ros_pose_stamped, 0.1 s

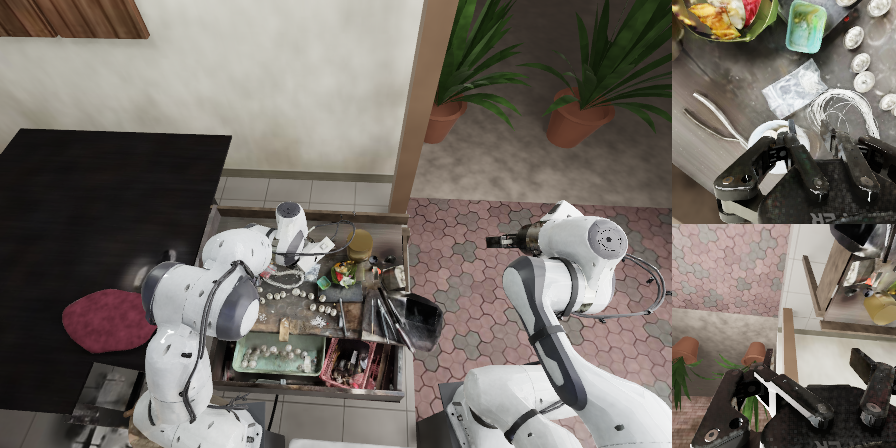R 349 -429 406, 49 1 -87, 0 100 1, 88. L 517 137 50, 0 0 -100, -67 74 0, 35. Camera -85 38 1240, 54 -3 -84, -9 -100 -2
right_pose: {position: {x: 0.3493, y: -0.4288, z: 0.4057}, orientation: {x: 0.004, y: 0.967, z: 0.006, w: 0.256}}
right_gripper: {position: 0.0878}
left_pose: {position: {x: 0.5175, y: 0.1371, z: 0.0496}, orientation: {x: 0.362, y: -0.932, z: 0.000, w: 0.002}}
left_gripper: {position: 0.0352}

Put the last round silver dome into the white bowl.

left_pose: {position: {x: 0.4890, y: 0.1451, z: 0.0498}, orientation: {x: 0.365, y: -0.931, z: 0.000, w: 0.002}}
left_gripper: {position: 0.0353}
